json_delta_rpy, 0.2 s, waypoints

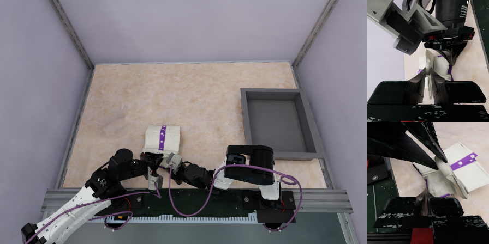R 121 109 18, 42 86 -29, 90 -44 0, 0. L 146 124 98, 36 -85 -39, -63 8 -77, 12. Camera -173 7 947, 50 3 -87, 1 -100 -3

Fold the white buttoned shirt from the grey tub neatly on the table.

{"right": {"position": {"x": -2.5, "y": -3.2, "z": -6.7}, "rotation": {"roll": -1.5, "pitch": 0.5, "yaw": 0.6}}, "left": {"position": {"x": -4.2, "y": 6.3, "z": -6.1}, "rotation": {"roll": -1.0, "pitch": 1.4, "yaw": 3.7}, "grip": 0.00}}
